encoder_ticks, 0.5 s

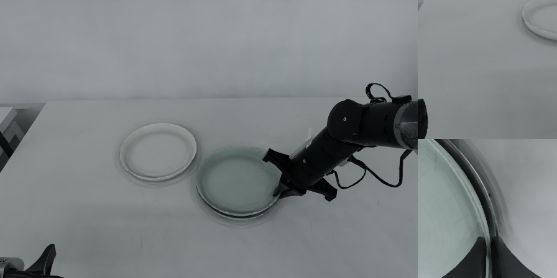R joints 20 106 -62 25 40 27, 329 -118 38, 12 32 -94, -41 -84 -34, 2. L joints -2 -1 1 2 26 -1, 171 306 111, 92 4 -38, 1 -100 -8, 88. Camera 0 26 510, 71 0 -70, 0 -100 0
2276,3250,1344,2336,2502,2354,2,2028,2032,2063,2075,2342,2037,88

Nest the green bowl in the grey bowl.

2276,3252,1341,2326,2496,2355,0,2028,2032,2063,2075,2342,2037,88
